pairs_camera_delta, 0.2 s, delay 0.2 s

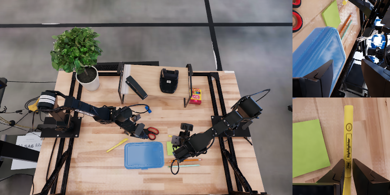R 185 224 990, -21 2 98, 18 -98 6, 8. L -9 208 925, 77 60 24, 41 -17 -89, 32. Camera 1051, 1 -42 -91

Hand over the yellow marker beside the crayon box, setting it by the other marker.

R: position x=-23 y=-6 z=-8 rotation rx=+7.8 ry=-5.3 rz=-8.4 grip=-8 | L: position x=+0 y=+0 z=+0 grip=-1
